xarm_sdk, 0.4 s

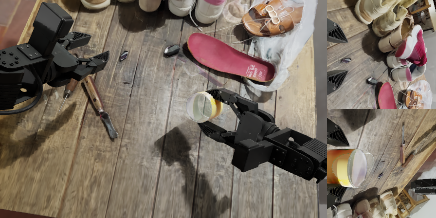R 387 -91 114, 45 69 -57, 78 2 63, 65. L 464 178 146, 70 -36 -61, -52 -85 -9, 52. Camera 153 28 710, 33 -4 -94, 15 -98 9
right.set_servo_cartesian([387.0, -90.7, 114.2, 132.0, -32.0, 121.7])
right.set_gripper_position(515)
left.set_servo_cartesian([464.3, 177.8, 145.9, -171.8, -51.6, -37.8])
left.set_gripper_position(413)

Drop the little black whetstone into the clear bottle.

right.set_servo_cartesian([416.1, -57.4, 134.9, 134.9, -57.4, 109.5])
right.set_gripper_position(474)
left.set_servo_cartesian([505.9, 113.5, 117.1, -174.0, -43.0, -43.8])
left.set_gripper_position(406)
